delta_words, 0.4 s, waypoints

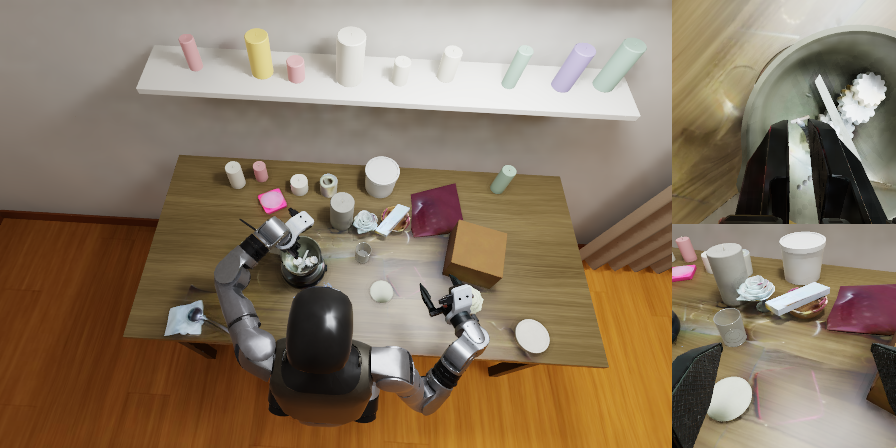R 278 957 333, -32 26 91, 95 7 32, 82. L -96 1023 466, 23 96 19, 68 -2 -74, 9. Camera 1149, 1 88 47, 100 -2 0

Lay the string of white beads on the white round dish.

R right 0 L right 10 up 21 cw 3 tipright 1 close 9
